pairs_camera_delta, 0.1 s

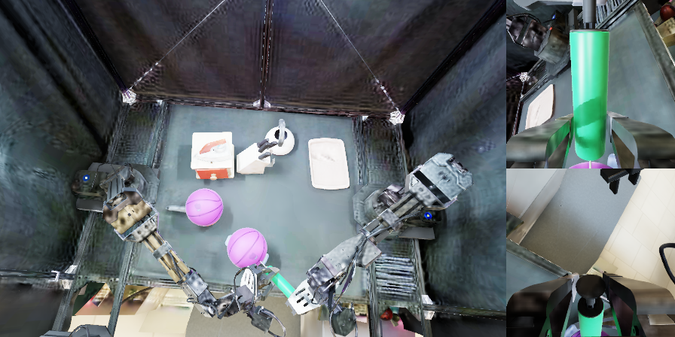R 128 369 752, -22 74 63, -80 22 -55, 24. L 66 319 828, 81 -13 58, -14 90 41, 24. Camera 1042, 2 -39 -92

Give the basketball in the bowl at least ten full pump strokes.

R: position x=+30 y=+19 z=-33 rotation rx=-0.5 ry=-0.2 rz=-0.6 grip=-24 | L: position x=+0 y=+0 z=+0 rotation rx=+0.0 ry=-0.1 rz=+0.1 grip=-24
